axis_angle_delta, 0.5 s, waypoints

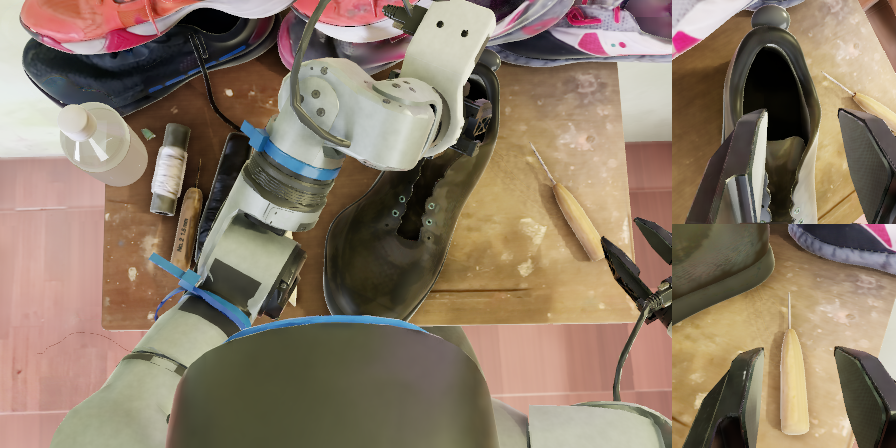R 165 -284 89, 83 38 -41, 42 -91 -1, 35. L 283 -121 171, 35 -49 -80, -54 -80 26, 35. Camera 80 5 759, 17 -1 -98, -7 -100 0

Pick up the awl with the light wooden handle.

done
